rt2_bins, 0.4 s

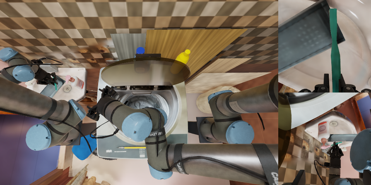R 170 211 252, 38 67 -64, -86 51 2, 88. L 346 634 -37, -16 -9 -98, 49 -87 0, 16. Camera 72 9 761, 24 -1 -97, -2 -100 1

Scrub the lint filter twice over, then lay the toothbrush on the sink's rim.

0 128 128 128 128 128 128 0 134 126 137 135 115 129 254
